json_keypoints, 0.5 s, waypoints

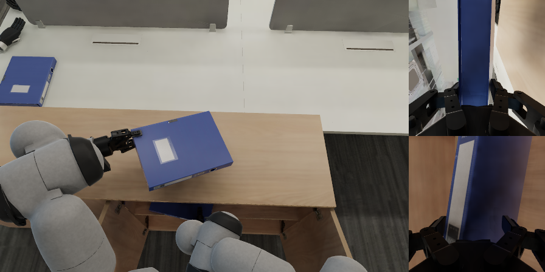R 362 75 24, 79 6 -61, 61 5 79, 84. L 524 298 571, 35 -94 0, 0 0 -100, 40. Camera 51 40 1504, 46 2 -89, 3 -100 0
{"right": {"points": [267.6, 67.5, 96.9, 330.4, 72.3, -17.7, 394.0, 77.6, 64.8]}, "left": {"points": [482.3, 410.2, 571.1, 524.0, 297.7, 541.0, 524.1, 297.7, 600.9]}}

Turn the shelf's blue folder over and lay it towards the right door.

{"right": {"points": [266.5, 68.1, 96.6, 350.2, 74.1, 8.9, 372.3, 76.0, 37.7]}, "left": {"points": [482.4, 410.1, 571.4, 524.1, 297.6, 561.0, 524.2, 297.6, 581.1]}}
